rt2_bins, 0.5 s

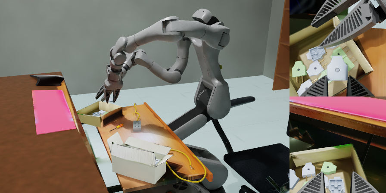R 578 -185 117, 72 35 -60, 44 -90 0, 45. L 537 -85 132, 4 -42 -91, -100 -8 -1, 33. Camera 962 1689 818, -32 -88 -34, -94 34 0

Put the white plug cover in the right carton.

0 72 74 163 138 108 133 156 134 90 79 123 127 158 191
